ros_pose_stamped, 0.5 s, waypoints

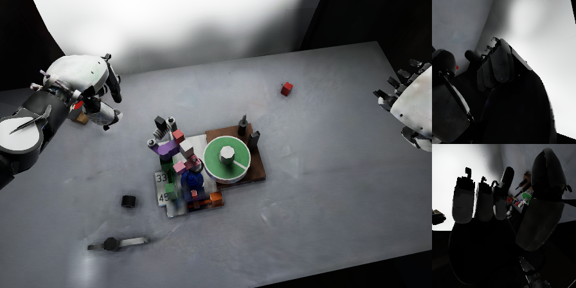R 421 -340 219, 19 19 -96, -82 -51 -26, 35, tips 43 104 69, 46 43 74, 27 74 4, 40 74 -9, 51 73 -27. L 575 171 145, 0 -74 -67, 98 -12 13, 16, tips 36 -95 68, 35 -51 69, 12 -75 5, 24 -77 -10, 38 -77 -26. Camera 224 18 640, 42 -7 -90, -16 -99 0
right_pose: {position: {x: 0.4212, y: -0.3396, z: 0.2190}, orientation: {x: -0.867, y: 0.479, z: -0.035, w: 0.131}}
right_gripper: {position: 0.0353}
right_thumb: {thumb_x: 0.0429, thumb_y: 0.1040, thumb_z: 0.0693}
right_index: {index_x: 0.0456, index_y: 0.0435, index_z: 0.0744}
right_middle: {middle_x: 0.0268, middle_y: 0.0743, middle_z: 0.0045}
right_ring: {ring_x: 0.0402, ring_y: 0.0743, ring_z: -0.0090}
right_little: {little_x: 0.0514, little_y: 0.0729, little_z: -0.0270}
left_pose: {position: {x: 0.5755, y: 0.1706, z: 0.1447}, orientation: {x: 0.700, y: 0.588, z: -0.261, w: 0.312}}
left_gripper: {position: 0.0165}
left_thumb: {thumb_x: 0.0357, thumb_y: -0.0945, thumb_z: 0.0681}
left_index: {index_x: 0.0347, index_y: -0.0511, index_z: 0.0686}
left_middle: {middle_x: 0.0123, middle_y: -0.0746, middle_z: 0.0049}
left_ring: {ring_x: 0.0242, ring_y: -0.0765, ring_z: -0.0096}
left_little: {little_x: 0.0381, little_y: -0.0775, little_z: -0.0258}

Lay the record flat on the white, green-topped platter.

right_gripper: {position: 0.0400}
right_thumb: {thumb_x: 0.0429, thumb_y: 0.1033, thumb_z: 0.0693}
right_index: {index_x: 0.0456, index_y: 0.0436, index_z: 0.0744}
left_pose: {position: {x: 0.6014, y: 0.2471, z: 0.1402}, orientation: {x: 0.489, y: 0.713, z: -0.231, w: 0.447}}
left_gripper: {position: 0.0226}
left_thumb: {thumb_x: 0.0357, thumb_y: -0.0940, thumb_z: 0.0680}
left_index: {index_x: 0.0347, index_y: -0.0512, index_z: 0.0686}
